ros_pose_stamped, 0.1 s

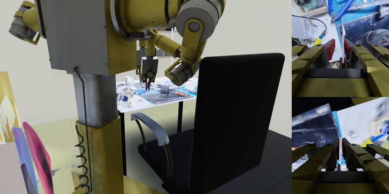R 447 10 93, 22 20 -96, -69 72 -1, 6. L 496 72 122, 2 1 -100, 67 -74 0, 23. Camera -509 -525 384, 83 47 -31, 50 -87 0
right_pose: {position: {x: 0.4469, y: 0.0099, z: 0.0930}, orientation: {x: -0.368, y: 0.918, z: 0.052, w: 0.140}}
right_gripper: {position: 0.0064}
left_pose: {position: {x: 0.4959, y: 0.0718, z: 0.1223}, orientation: {x: -0.934, y: -0.358, z: -0.010, w: 0.003}}
left_gripper: {position: 0.0229}

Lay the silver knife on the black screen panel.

right_pose: {position: {x: 0.4637, y: 0.0015, z: 0.0778}, orientation: {x: -0.376, y: 0.915, z: 0.054, w: 0.140}}
right_gripper: {position: 0.0000}
left_pose: {position: {x: 0.4651, y: 0.0974, z: 0.1257}, orientation: {x: -0.954, y: -0.299, z: -0.018, w: 0.005}}
left_gripper: {position: 0.0631}
